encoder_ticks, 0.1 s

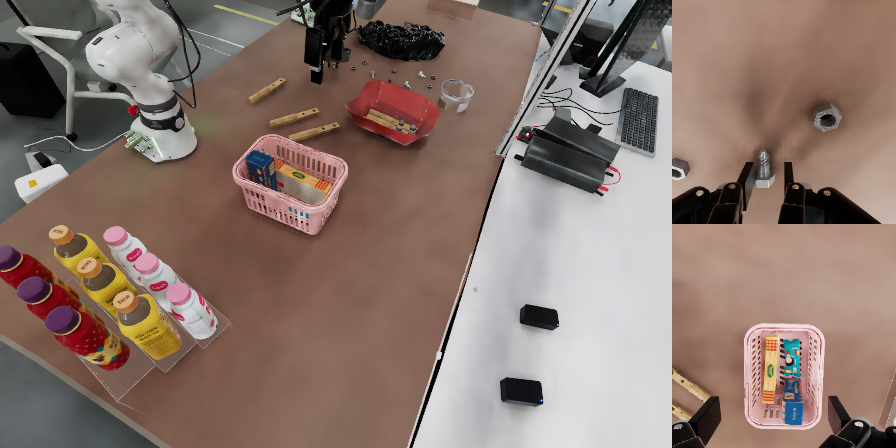R joints -1 1 -1 -90 0 90 -5, 557 -542 461, -1 0 -100, 6 -100 0, 91. L joints -28 25 -30 -129 19 125 -7, 235 178 25, -18 36 -92, -91 -41 1, 30. Camera 847 -1137 852, -22 55 -80, 89 45 6
2034,2060,2033,1029,2051,3068,1993,91,1730,2336,1706,584,2262,3469,1972,30

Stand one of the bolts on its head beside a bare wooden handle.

2034,2060,2033,1029,2051,3068,1993,91,1717,2366,1719,605,2288,3471,1959,30
